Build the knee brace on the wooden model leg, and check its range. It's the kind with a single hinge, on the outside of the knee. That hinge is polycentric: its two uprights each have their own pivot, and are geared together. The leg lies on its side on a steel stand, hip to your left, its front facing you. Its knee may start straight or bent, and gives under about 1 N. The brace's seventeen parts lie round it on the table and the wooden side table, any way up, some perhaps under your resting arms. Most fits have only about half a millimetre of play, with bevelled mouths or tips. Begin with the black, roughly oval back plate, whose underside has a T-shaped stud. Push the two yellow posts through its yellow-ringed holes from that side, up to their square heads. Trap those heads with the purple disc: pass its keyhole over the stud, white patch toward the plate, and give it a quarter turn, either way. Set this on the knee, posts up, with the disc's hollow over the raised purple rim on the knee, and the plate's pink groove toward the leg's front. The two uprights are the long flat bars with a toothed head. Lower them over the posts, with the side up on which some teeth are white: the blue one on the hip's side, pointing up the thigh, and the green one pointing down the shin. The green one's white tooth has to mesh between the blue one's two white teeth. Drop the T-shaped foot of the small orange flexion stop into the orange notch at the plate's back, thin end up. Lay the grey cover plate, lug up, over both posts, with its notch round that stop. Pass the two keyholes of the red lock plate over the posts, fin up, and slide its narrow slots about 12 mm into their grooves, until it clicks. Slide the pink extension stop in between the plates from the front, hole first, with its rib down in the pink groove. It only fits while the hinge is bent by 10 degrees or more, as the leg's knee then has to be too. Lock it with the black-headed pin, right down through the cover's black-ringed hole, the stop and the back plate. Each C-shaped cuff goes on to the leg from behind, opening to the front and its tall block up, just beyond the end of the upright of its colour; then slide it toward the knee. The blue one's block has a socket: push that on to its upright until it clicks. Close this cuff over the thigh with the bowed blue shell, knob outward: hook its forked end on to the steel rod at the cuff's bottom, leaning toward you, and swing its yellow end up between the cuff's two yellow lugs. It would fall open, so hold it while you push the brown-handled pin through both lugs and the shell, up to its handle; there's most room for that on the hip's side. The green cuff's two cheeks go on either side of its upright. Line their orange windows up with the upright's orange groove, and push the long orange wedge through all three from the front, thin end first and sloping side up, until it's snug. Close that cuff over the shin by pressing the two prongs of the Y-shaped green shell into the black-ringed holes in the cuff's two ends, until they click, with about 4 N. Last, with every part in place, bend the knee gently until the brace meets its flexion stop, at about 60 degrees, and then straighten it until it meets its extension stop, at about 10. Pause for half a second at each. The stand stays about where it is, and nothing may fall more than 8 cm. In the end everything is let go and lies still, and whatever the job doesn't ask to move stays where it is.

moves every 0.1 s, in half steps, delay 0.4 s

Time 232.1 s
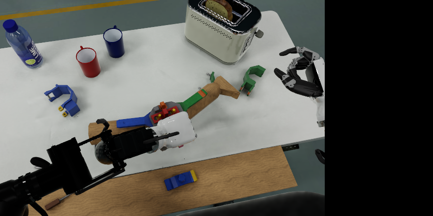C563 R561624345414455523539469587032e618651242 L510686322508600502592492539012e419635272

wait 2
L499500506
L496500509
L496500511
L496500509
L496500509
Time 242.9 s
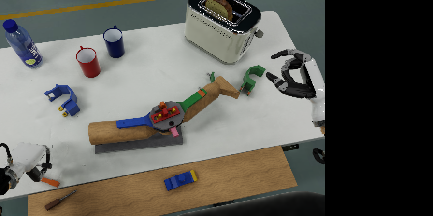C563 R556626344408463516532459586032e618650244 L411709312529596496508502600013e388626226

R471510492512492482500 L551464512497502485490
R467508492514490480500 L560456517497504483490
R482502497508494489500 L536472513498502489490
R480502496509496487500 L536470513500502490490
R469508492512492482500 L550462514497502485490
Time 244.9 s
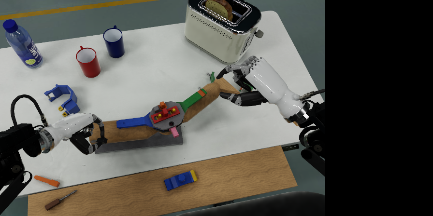C563 R529636336403520487476428565032e618645259 L459677321571567478520511597012e392630241

R471508492512492482500 L549464511497502485490
R465504491514492480500 L561454514495504481490
R478498496508494489500 L535472511498502489490
R479498494508494491500 L537472511500502490490
R471506492511492484500 L551464512497502483490
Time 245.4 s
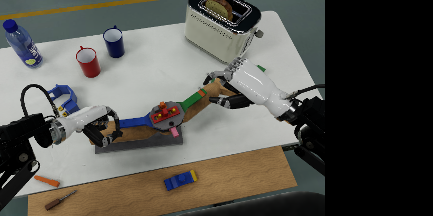C563 R522639335408537483461428557032e617643264 L472669324578557474523512597012e395632247

R463504491514490480500 L561456514495502481490
R476498496510494490500 L535472511498502489490
R473498493510494488500 L537470509500502490490
R461510489514490478500 L549464511497502485490
R465500491513490484500 L543466508496504487490
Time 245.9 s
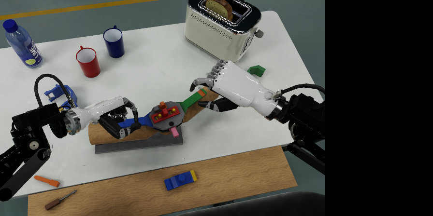C563 R515641333417552481446430547032e615642270 L484661326585544470527513595012e399634254

R463498491514490482500 L517482507e512510510
R461508491516490479500 L503492505e504510501
R465496491515492485500
R473500493508494489500
R477504494505494493500
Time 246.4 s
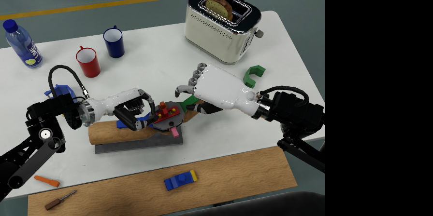C563 R508644331428567481432436536032e611640276 L493655328587536467530513594012e404635259

R480508496505496495500
R482506497505498497500
R486504497503498496500
R489504496
R488504498503498496500
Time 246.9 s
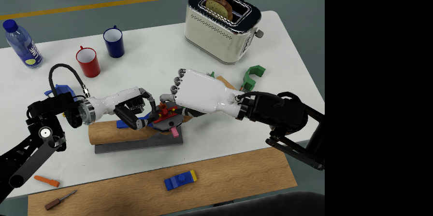C563 R502645329436575483424441527032e607638282 L493655328587536467530513595012e404636259

R488506498
R488504498503498496500
R494502499
R498498502
hold
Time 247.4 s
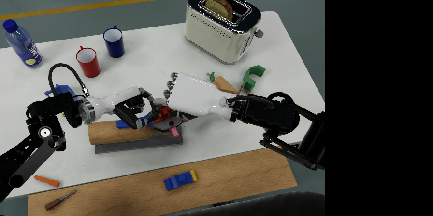C563 R498647328439577484422443525032e605639284 L493654328587536467530512595012e404636259

hold
hold
hold
R491508496
R485518495
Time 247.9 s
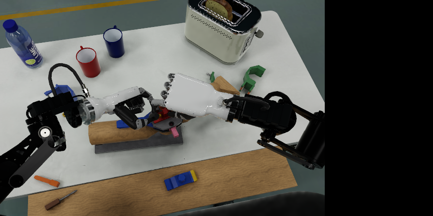C563 R498648328440578484421444524032e604639285 L493654328587536467530512595012e404636259

R485518495
R490512498
R492510499
R494510501e501488504
R494510499498502502500e503486507
R497502506
R494508501
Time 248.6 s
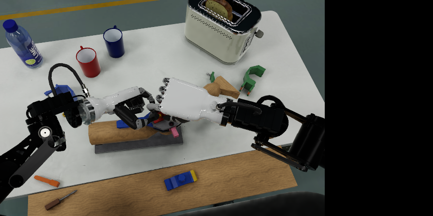C563 R495651327440579484420444523032e603640285 L493654328587536467530512595012e404636259

R492510499
R494506499500500500470
R498502500500500500470e501492504
R502500502500502500491e504490503
R502500502500500500491
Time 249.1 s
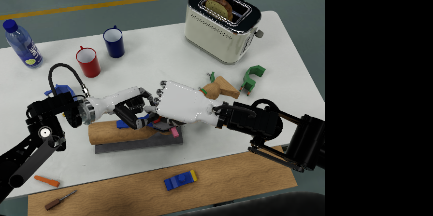C563 R493654327440578484421444524032e602639286 L493654328587536467530512595012e404636259

R502500500500500500491
hold
hold
hold
hold
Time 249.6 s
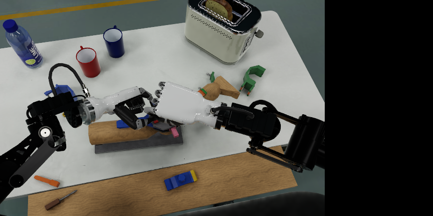C563 R493654327439578484421444524013e602639286 L493655328587536467530512595012e404636259

L498502500500498500520
L498502500500498500520
L498502500500500500512
hold
hold
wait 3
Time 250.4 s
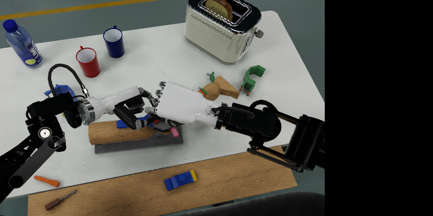C563 R493654327439578484421444524013e602639286 L493655328588536468530512595023e404635259

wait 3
L474488507502498498500
L448478517
L448482519
R505504505498500489491 L449478509508486491500
R513510509496500479491 L439474499515478485500
R509502508499500485491 L452490495510484492500
R512504510499500482491e497464518 L452490493510482492500
R518512514495500471491e489456524 L443476491515476485500
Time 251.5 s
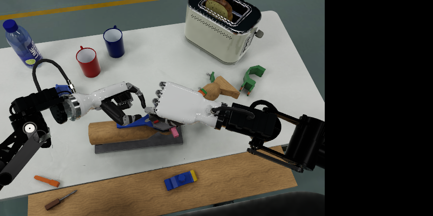C563 R493655327442580483419447525013e602637287 L484650330590534473526507596023e400634254

R520502522498500469491 L429480489515472485500
R517504517497500471491 L431482487517474485500
R515506515498500469491 L433482489517474485500
R515506515496498469491 L433484489515474485500
R513506515495498471491 L433482487516474483500
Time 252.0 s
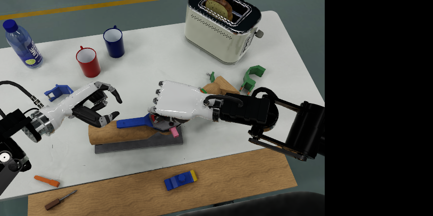C563 R498659330461590479410468528013e599630292 L469644329597524496506492599023e393634239

R515506517498500469491 L431482489515472485500
R510522512498498477491 L433484489515472485500
R502534509499498485491 L433482487515474485500e500504455
R502526502499500494491 L433484487515474485500e504508460
R498504500 L433484489516474483500
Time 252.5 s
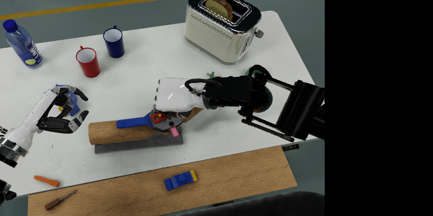C563 R503663333490596474404498529012e593622297 L451637327597507522480476595023e389633223

L462494495508486489500
L466494496507486493500
Re500488502 L458484494510482490500
Re500488502 L462490495508484489500
R500494502 L476494497505492493500
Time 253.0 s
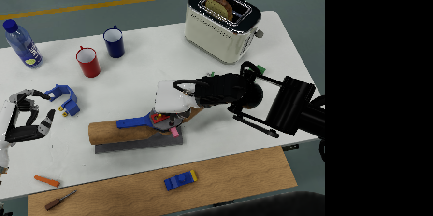C563 R504668334495596474404503529012e590620299 L436632324590491542458468585023e389633214

L480494498505492495500
R500504498 L478494498505492495500
L480496496505492495500
L482496499503492494500e508524489
L486496499503494494500e510526490
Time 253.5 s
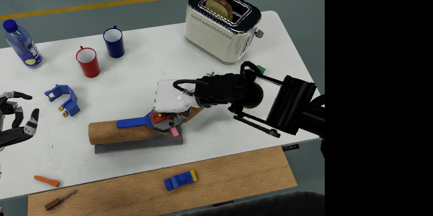C563 R504667335495596474404503528012e590619299 L427628323584481551446464576023e390635211

L488496498503496496500
L488498498503496496500
L486496499503494496500
L488498500
L494498499e507518495
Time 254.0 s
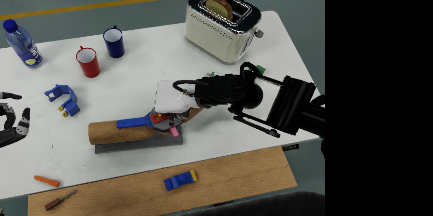C563 R504668334495596474404503528012e590619299 L424627322581476554441464572023e391638209

Le507518495
hold
hold
hold
hold
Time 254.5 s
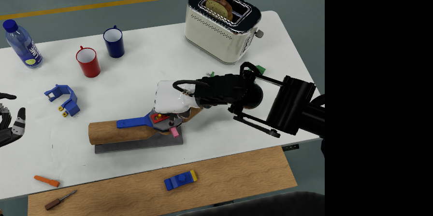C563 R504668334495596474404503528012e590619299 L422626322579474556439464570023e392640208

hold
R500504500
R500510502502500502491
R500510500
R500510498
R500510500
R500512500
R500514500
R500514498
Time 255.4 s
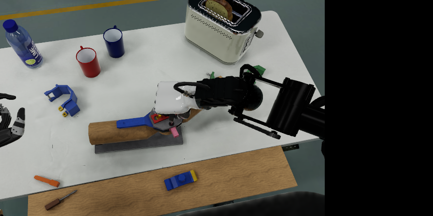C563 R504669335494597475404502529012e590620299 L422626322579474556438464570023e392641208

R500514498
R500510500
R498510500
R498512500
R500512500
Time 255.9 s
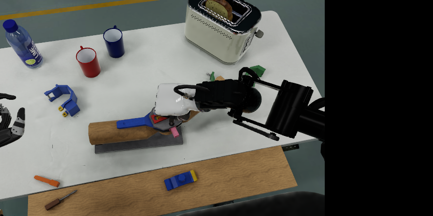C563 R504672335494597475404502529012e591621299 L422626322579474556438464570023e392641208

R500512500
R500514500
R500512500
R500510500e500494500
R500512500e500494500
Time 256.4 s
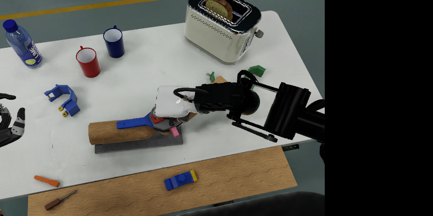C563 R504674335494597475404502528012e590622299 L422626322579474556438464570023e392641208

R500506502
hold
hold
hold
hold
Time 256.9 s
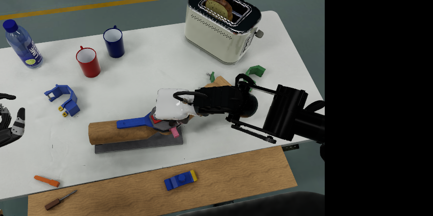C563 R504677334494597474404502528012e590622299 L422626322579474556438464570023e392641208

R500502500500502500520
R500502500500502500520
R500502500500500500512
hold
hold
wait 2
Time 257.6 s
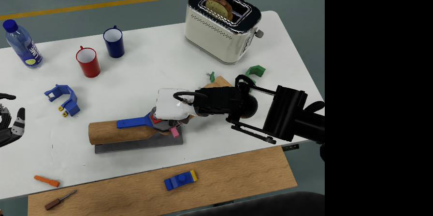C563 R504677335494597475404502529023e591622298 L422626322579474556438464570023e392640208

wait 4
R505470505499502504500 L517518505494504509500
R510440510499504508500 L537536511486508518500
R510450512499504506500 L529526510489506514500
R519470508495508513500 L531528510489506516506
R528474505492512523500 L542542514484508521506e499502516
R531486508495512517500 L535530511486508518505e500506512
R533488506495512517500 L535530511487508516506
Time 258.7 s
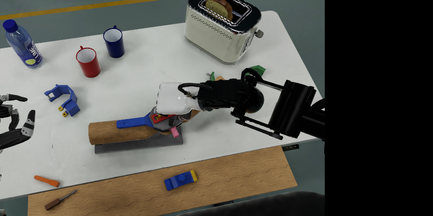C563 R504669336490596474405498530023e594621297 L427631323582484554444464575023e392640210

R534480504491514525500 L542540514484508521506
R533490508493514517500 L535528511489508516500
R533494506493514517500 L537528511489508516506
R532482504491514525500 L544542514481508523506
R531492506493512517500 L537528511487508516500
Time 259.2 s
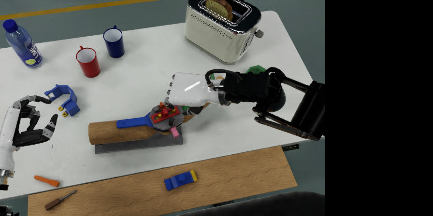C563 R510662337467589470410480539023e602622292 L437643327587509549456467583029e391639214

R531492506493512517500 L537526511489508516506
R531480506494514523500 L542542514483508523506
R529490506493512517500 L536526513489506516500
R530492504493512517500 L536526513489508516505
R534482504491514525500 L544542514483510523505
